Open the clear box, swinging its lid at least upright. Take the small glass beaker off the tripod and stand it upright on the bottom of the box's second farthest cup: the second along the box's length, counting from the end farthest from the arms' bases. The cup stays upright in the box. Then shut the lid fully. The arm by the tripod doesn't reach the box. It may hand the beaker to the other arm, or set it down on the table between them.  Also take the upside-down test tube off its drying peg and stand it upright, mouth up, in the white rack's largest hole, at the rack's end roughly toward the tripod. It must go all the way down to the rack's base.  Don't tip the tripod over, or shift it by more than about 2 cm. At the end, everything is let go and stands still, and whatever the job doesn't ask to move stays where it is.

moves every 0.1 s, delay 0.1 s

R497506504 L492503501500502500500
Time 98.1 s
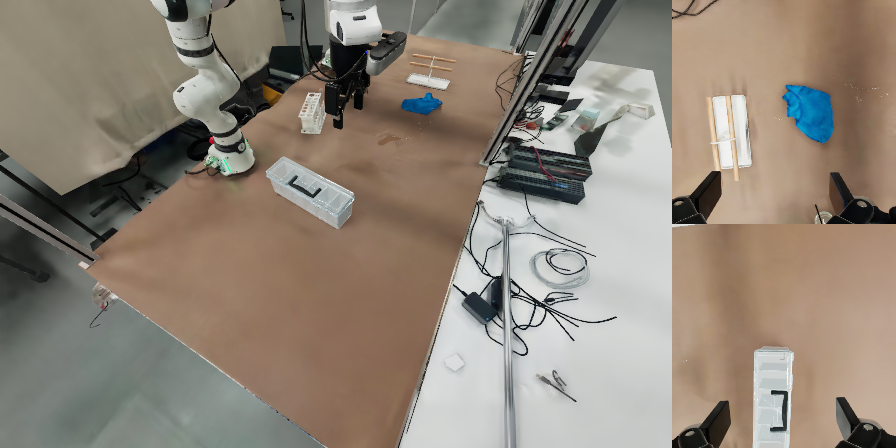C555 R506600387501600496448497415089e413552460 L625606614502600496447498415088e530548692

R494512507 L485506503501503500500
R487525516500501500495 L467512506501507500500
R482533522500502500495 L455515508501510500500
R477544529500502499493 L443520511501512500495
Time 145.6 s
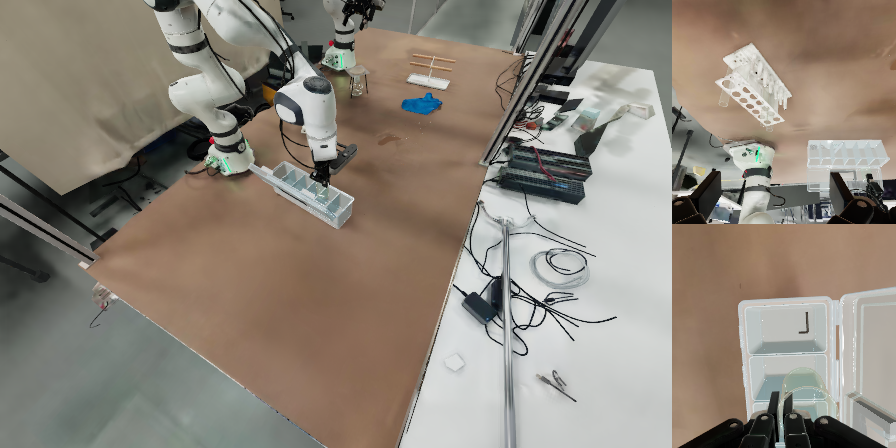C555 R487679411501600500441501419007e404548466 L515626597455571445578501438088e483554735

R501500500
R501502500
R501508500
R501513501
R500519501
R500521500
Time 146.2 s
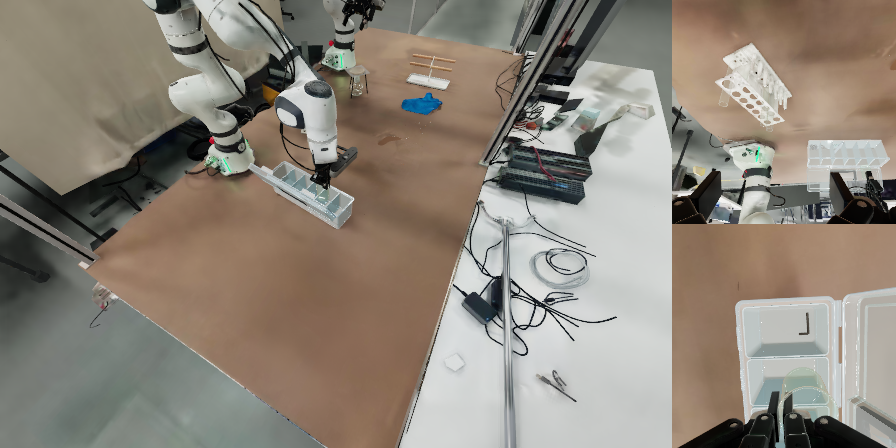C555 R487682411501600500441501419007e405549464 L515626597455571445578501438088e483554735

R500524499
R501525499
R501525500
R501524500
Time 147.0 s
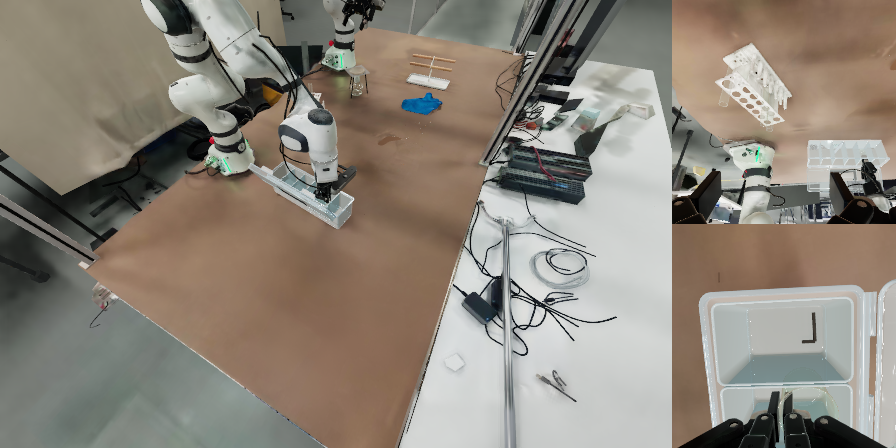C555 R487702411501600500441501419007e411555451 L515626597455571445578501438088e483554735

R501510499
R501508500
R501506500
R501504500
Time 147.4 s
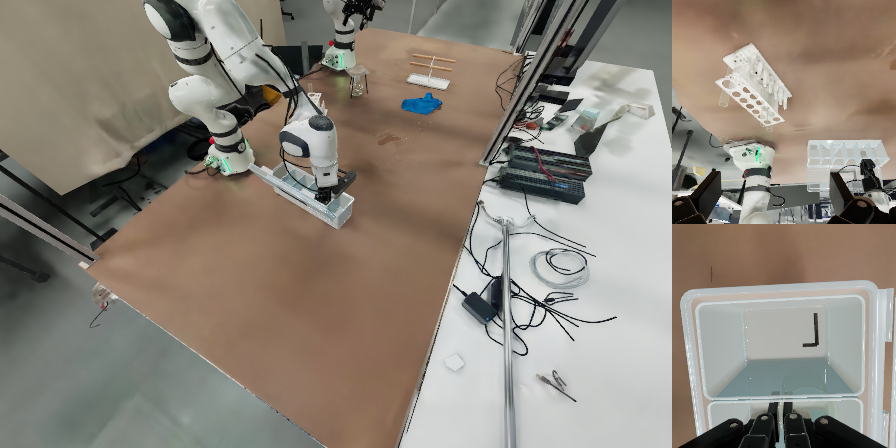C555 R487706411501600500441501419007e413557449 L515626597455571445578501438088e483554735

R500502499
hold
hold
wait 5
R500501501500501500514
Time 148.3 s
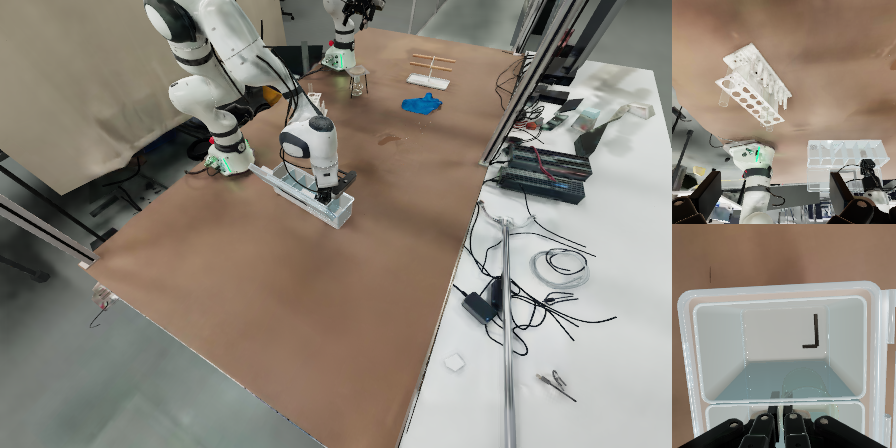C555 R487706411501600500441501419007e414557448 L515626597455571445578501438088e483554735

R500501501500501500506
R500501501500500500506
R501499502
R501493501
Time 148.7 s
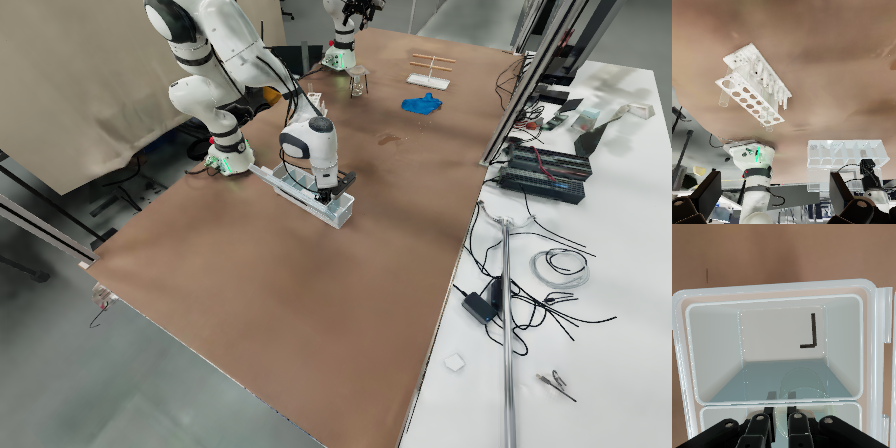C555 R487707411501600500441500419013e414557448 L515626597455571445578501438088e483554735

R501488501
R500477501
R498470499
R497467500
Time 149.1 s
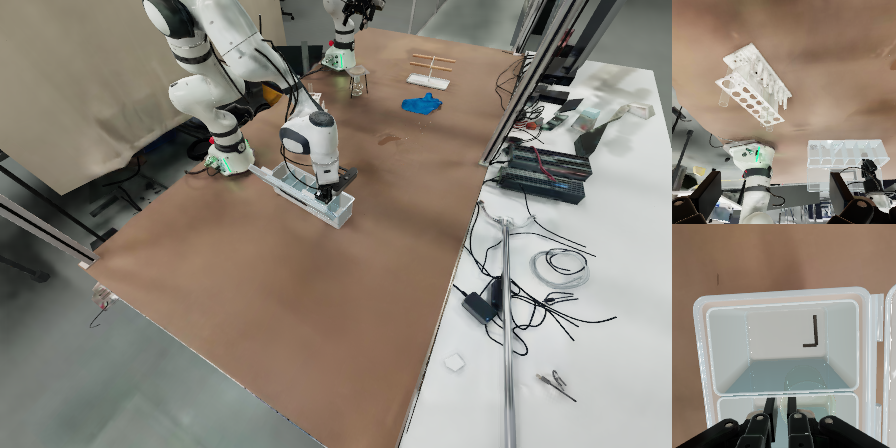C555 R488701411501600500441501419013e412555451 L515626597455571445578501438088e483554735

R497469501
R498477501
R498483500
R498493500
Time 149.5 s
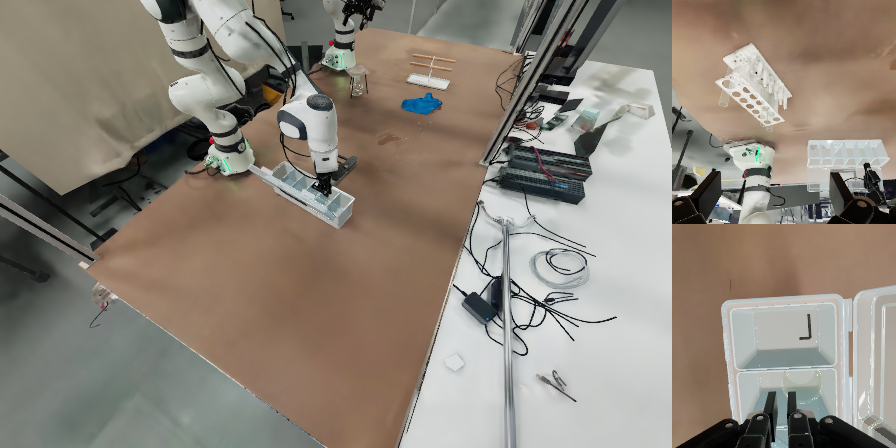C555 R488690411501600500441500419013e408551459 L515626597455571445578501438088e483554735

R498496499
R498498499
R499498500
R499498500
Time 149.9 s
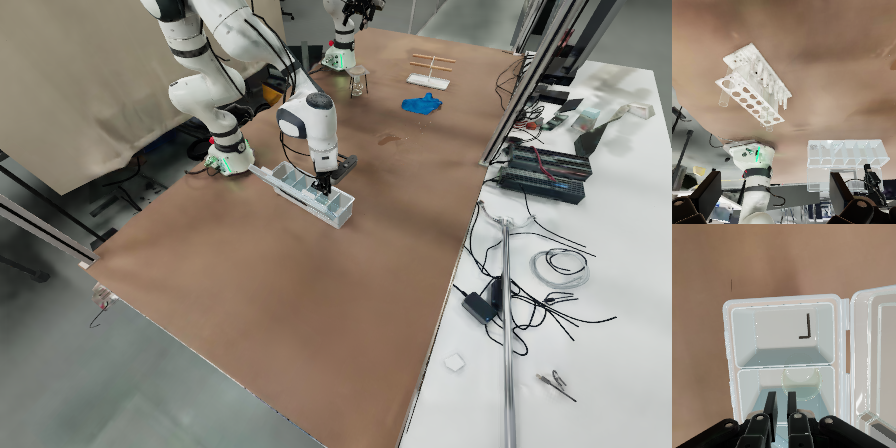C555 R487689411501600500441501419013e407551459 L515626597455571445578501438088e483554735

R499498500
R499498500
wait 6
R498489500500500500495
R496478501500500500495
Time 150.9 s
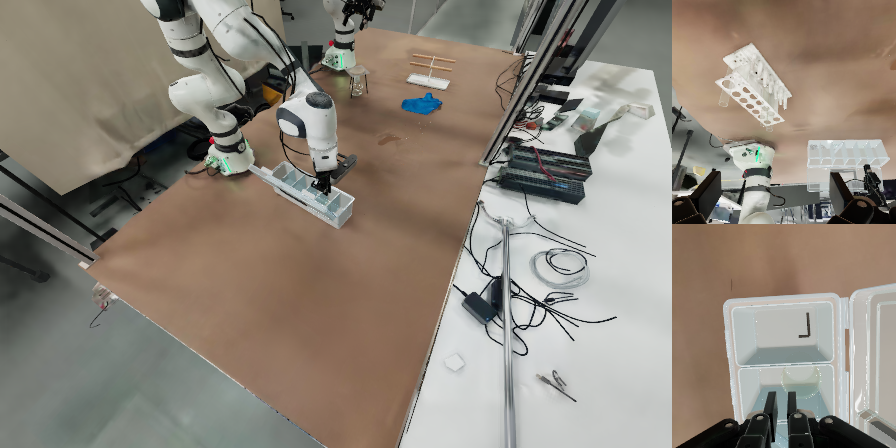C555 R487689411501600500441501419013e406550461 L515626597455571445578501438088e483554735

R490456503500500500490
R487444505500500500495
R481443501500500500494
R477450498
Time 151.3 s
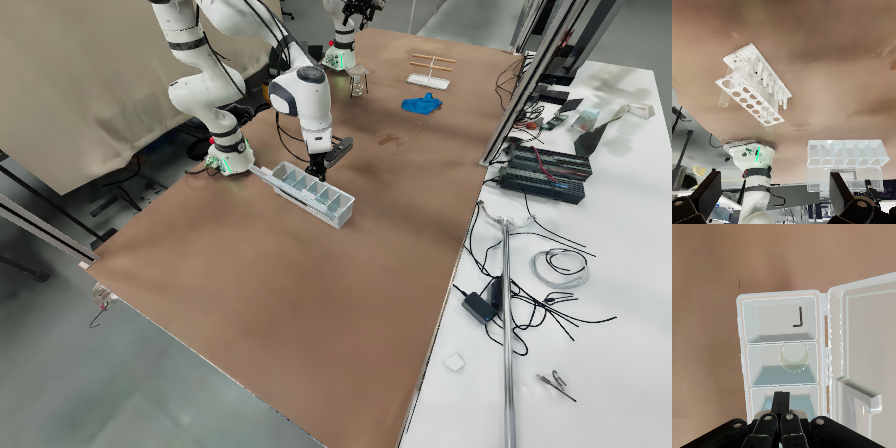C555 R483670412501600499441500419002e399547474 L515626597455571445578501438088e483554735

R467470486
R459481479
R450496472
R447501469
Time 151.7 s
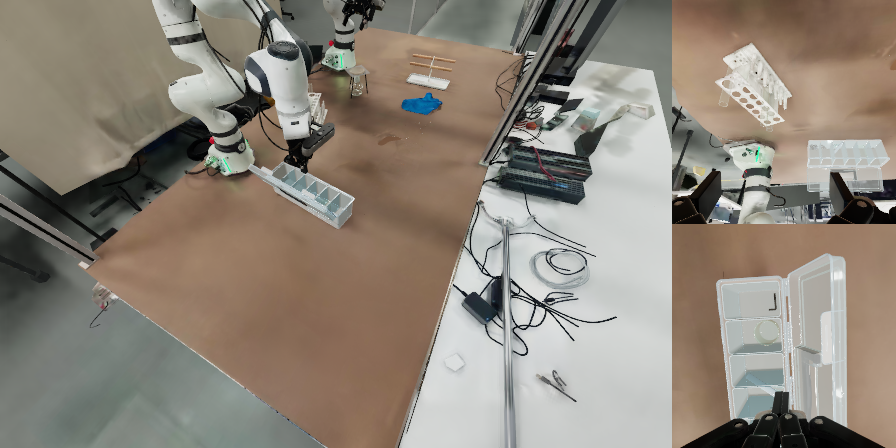C555 R468657405501600500441500420001e392546485 L515626597455571445578501438088e483554735

R450507470
R456510472
R473521483
R485531490
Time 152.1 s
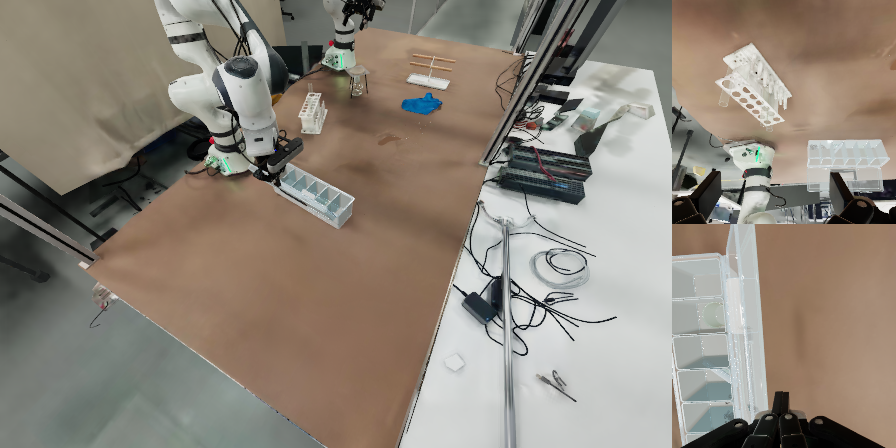C555 R448661394501600500441501420001e389545486 L515626597455571445578501438088e483554735

R499535500
R505531505
R513514514
R518502521
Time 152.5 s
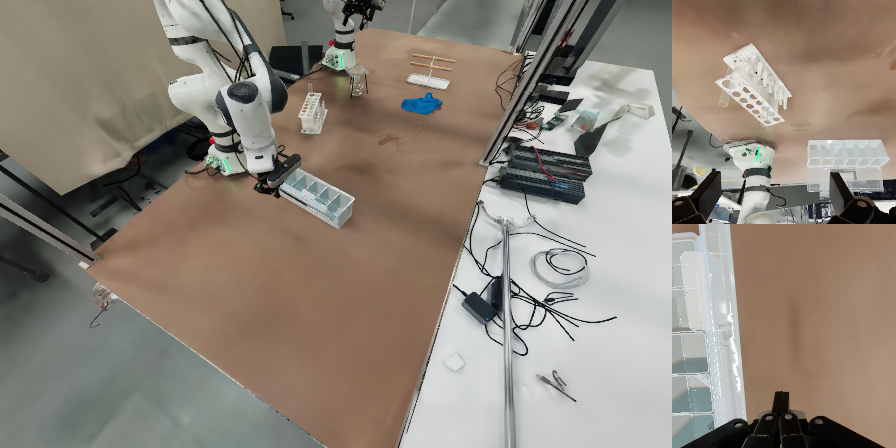C555 R447673394501600500441501419001e391545481 L515626597455571445578501438088e483554735

R520491525
R519488527
R521490528
R521494528
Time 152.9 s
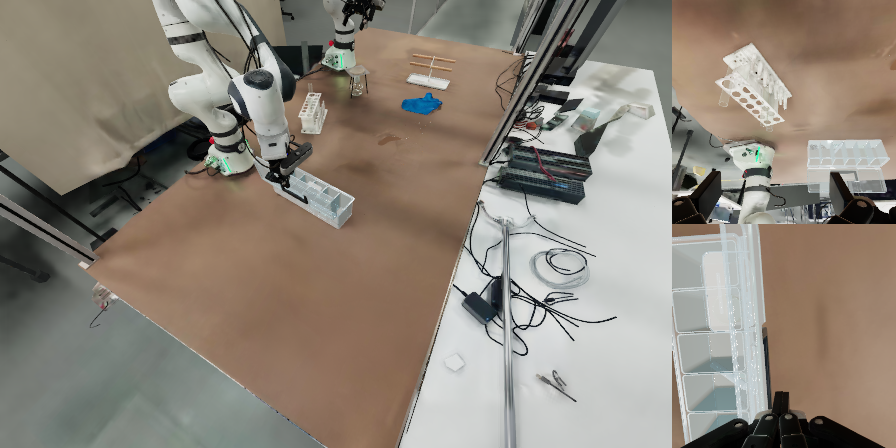C555 R455670405501600500441500419001e390545486 L515626597455571445578501438088e483554735

R521500527
R521504527
R520510526
R520514525
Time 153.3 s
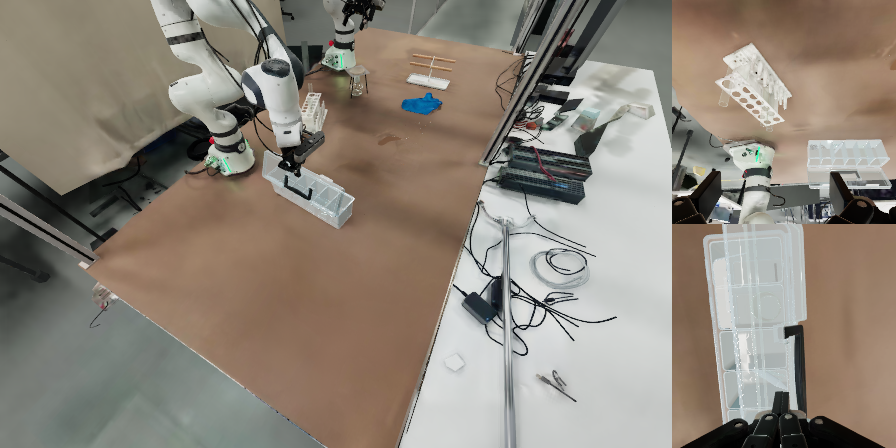C555 R464670416501600500441500419001e389546489 L515626597455571445578501438088e483554735

R518520521
R517522518
R513521513
R509519510
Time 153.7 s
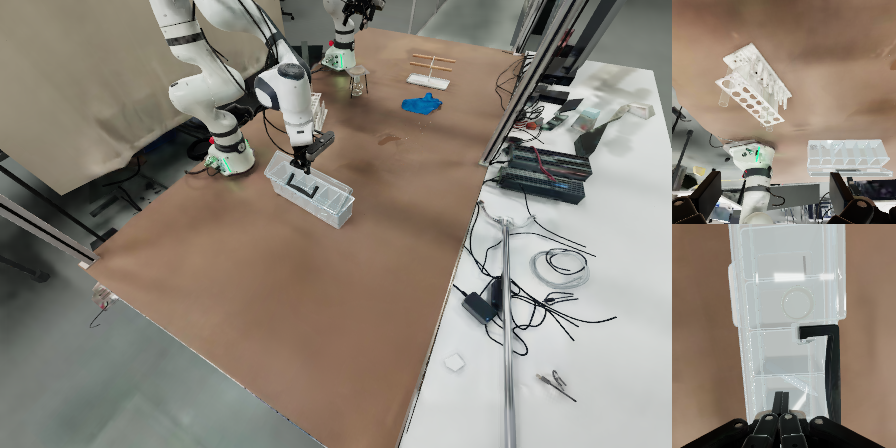C555 R470678425501600500441501419001e392546487 L515626597455571445578501438088e483554735

R506517506
R506517505
R505514503
R504512502
